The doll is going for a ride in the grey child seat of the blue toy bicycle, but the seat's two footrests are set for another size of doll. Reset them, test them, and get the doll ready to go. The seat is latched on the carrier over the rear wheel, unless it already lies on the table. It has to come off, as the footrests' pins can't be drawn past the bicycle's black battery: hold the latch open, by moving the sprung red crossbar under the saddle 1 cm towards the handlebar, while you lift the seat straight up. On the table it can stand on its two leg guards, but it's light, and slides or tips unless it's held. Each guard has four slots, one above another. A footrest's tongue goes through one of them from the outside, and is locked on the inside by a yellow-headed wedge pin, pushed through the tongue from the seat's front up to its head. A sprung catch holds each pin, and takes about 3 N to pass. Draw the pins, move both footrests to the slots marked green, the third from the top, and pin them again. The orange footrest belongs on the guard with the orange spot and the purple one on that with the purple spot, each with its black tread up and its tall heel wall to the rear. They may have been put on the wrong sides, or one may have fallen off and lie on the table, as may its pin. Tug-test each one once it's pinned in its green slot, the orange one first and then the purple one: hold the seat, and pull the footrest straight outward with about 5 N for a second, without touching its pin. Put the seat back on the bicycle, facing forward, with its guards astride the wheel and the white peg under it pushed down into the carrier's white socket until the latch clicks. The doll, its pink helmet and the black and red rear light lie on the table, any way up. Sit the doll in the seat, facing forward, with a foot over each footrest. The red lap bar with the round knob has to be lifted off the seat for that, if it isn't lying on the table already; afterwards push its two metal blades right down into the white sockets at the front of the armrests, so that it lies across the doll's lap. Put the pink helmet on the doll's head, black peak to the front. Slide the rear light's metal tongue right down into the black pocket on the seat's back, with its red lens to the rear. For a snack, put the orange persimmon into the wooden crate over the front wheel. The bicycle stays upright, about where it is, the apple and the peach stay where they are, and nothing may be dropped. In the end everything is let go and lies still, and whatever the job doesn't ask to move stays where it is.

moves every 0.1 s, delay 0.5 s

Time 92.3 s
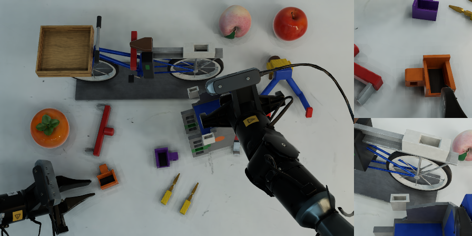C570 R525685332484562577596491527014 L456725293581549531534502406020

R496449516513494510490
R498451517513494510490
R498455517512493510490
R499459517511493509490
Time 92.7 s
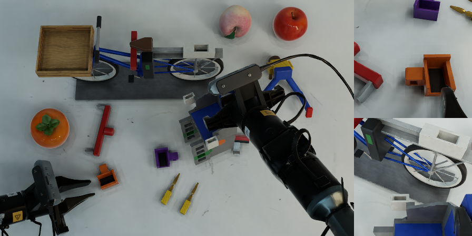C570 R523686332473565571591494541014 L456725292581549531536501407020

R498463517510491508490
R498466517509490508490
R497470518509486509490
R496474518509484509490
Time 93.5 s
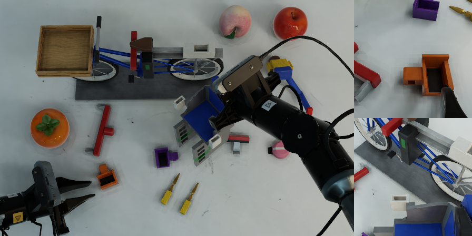C570 R519685333448561559575500566014 L457725292581549532536500407020

R499489514506495504490
R500492513505497503490
R501494513504499503490
R503496513504500502490
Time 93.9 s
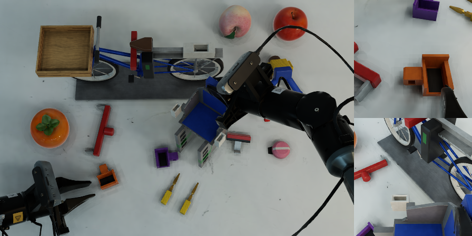C570 R517689335433558546558503581014 L457725292581549532536500407020

R503499513503502502490
R504502512503503501490
R504504513503503501490
R505505512503503500490
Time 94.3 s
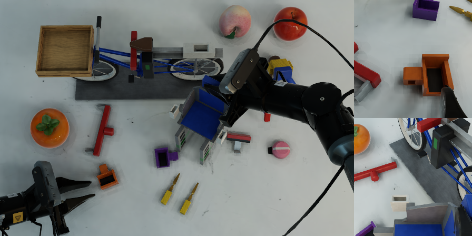C570 R515689336428555543552502585014 L457725292581549532536500407020

R505505511502503500490
R506505511502503500490
R506505511502503499490
R506505511502503499490
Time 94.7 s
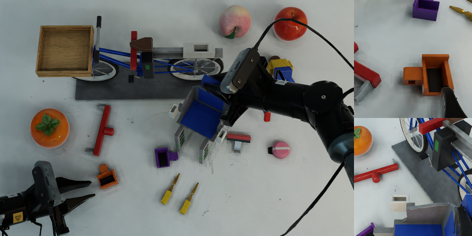C570 R515689336427554542551502586014 L457725292581549532536500407020

R507505511502504499490
R506505511502503499490
R506505511502503499490
R506505510502503499490
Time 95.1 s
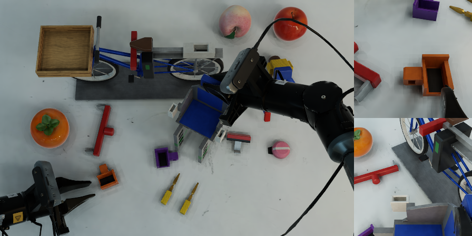C570 R515689336426553542551502586014 L457725292581549532536500407020

R506505511502503499490 L506503503
R506505511502503499490 L512506505500498500500
R506505510502503499490 L515508507
R506505511502503499490 L514510507500497500500
R506505511502503499490 L509509505
R506505510502503499490 L507509504
R506505511502503499490 L507509503
R506505511502503499490 L507509502
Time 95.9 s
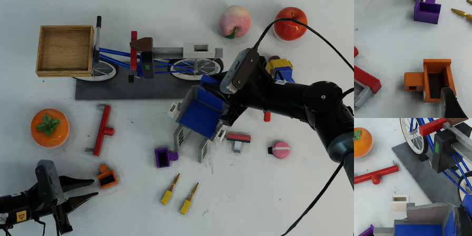C570 R515689336426553542551502586014 L460725294581548533537501407020

R506505510502503499490 L507509502
R506505511502503499490 L507508503
R506505511502503499490 L507508504
R506505510502503499490 L505507504
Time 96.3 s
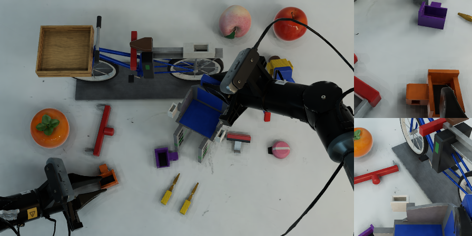C570 R515689336426553542551502586014 L462727295581547535539501408020

R506505511502503499490 L502506504
R506505511502503499490 L500505504
R506505511502503499490 L499504503
R506505511502503499490 L499503503
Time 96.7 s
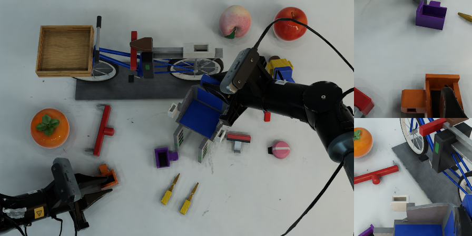C570 R515689336426553542551502586014 L465728295581547534539500408020

R506505511502503499490 L499503503
R506505511502503499490 L499503502
R506505511502503499490 L499503501
R506505511502503499490
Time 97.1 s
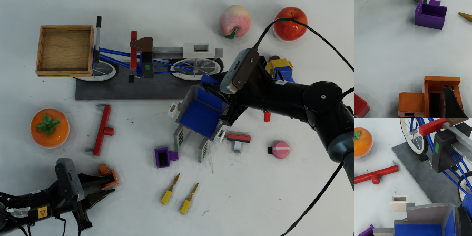C570 R515689336426553542551502586014 L466729295581547534539499408020

R506505511502503499490
R507505511502503499490
R506505511502503499490
R506505511502504499490 L500500500500500500494
R507505511502504499490 L500500500500500500494
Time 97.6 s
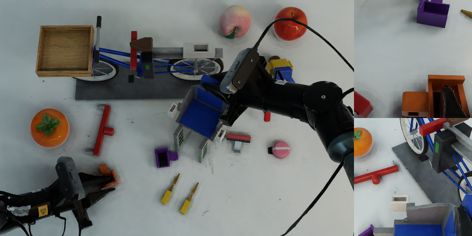C570 R515689336426553542551502586014 L466730296581548534539500408020

R506505511502503499490 L501500500500500500490
R506505510502503499490 L500500500500500500491
R506505510502503499490 L500500500500500500493
R506505510502503499490 L500500500500500500495
R506505510502503499490
R506505510502503499490
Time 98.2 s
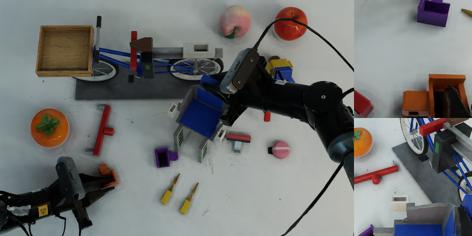C570 R515689336426553542551502586014 L466730296581548534539500408011

R506505510501503499490
R506505510501503499490 L500500500500500500504
R506505510502503499490
R506505511502504499490
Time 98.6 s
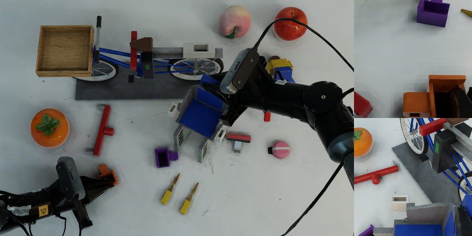C570 R515689336426553542551502586014 L466730296581548534539500408005

R507505511502504499490
R506505510501503499490
R506505510501503499490
R506505510501503499490
R506505511501504499490
R506504511502504499490 L503488499
R506504511501504500490 L506475499500499499500
R506505510501503499490 L519473494499496499500
R506505510501503499490 L531477487499494498500
R507505511501504499490 L528487486498494498500
R507505511502504499490 L528491488498491499500
R506505511502504499490 L531490491499490499500
R506505510501503499490 L535490490500489499500
R506505510501503499490 L535491492500489499500
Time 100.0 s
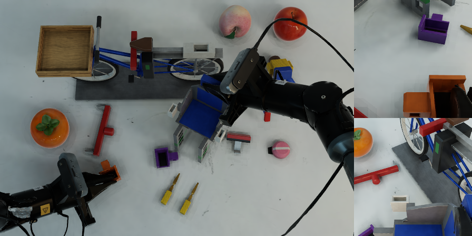C570 R515689336426553542551502586014 L471723295580548536541501409005

R506505510501503499490 L533492494500489499500
R506505511501504499490 L532492496500488500500
R507504511502504499490 L534492499500488500500
R507504511501504499490 L537490502501488499500
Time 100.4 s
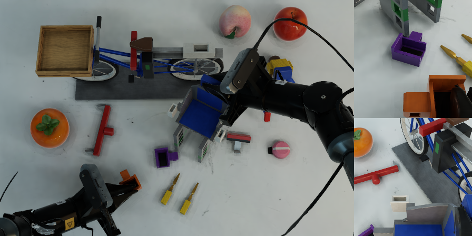C570 R515689336426553542551502586014 L483721290577549542549498413005

R506505510501503499490 L540491503501488499500
R506505510501503499490 L541494503500488499500
R506504511501504500490 L527498503500491500500
R506504511501504500490 L526499505499491500500
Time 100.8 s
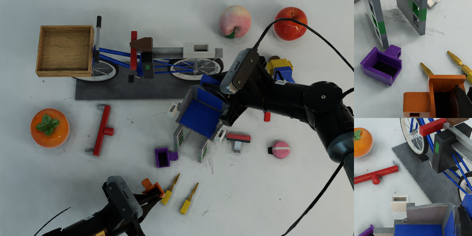C570 R515689336426553542551502586014 L493721287572550548557498418005

R507505511502504499490 L532500506499490501500
R507505511502504499490 L530499506500492500500
R506505511501503499490 L530499511500491500500
R506505510501503499490 L531500516500489500500
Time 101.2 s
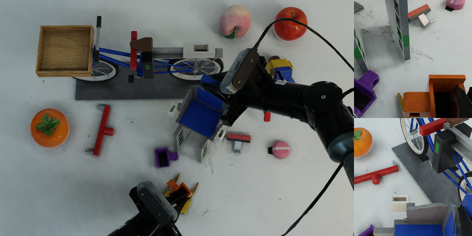C570 R515689336426553542551502586014 L506719287566549557566499425004

R506505510501503499490 L532500517500489500500
R507504511501504499490 L526500522500490500500
R507504511502504499490 L518500524499491500500
R507504511501504500490 L514499524500493499500
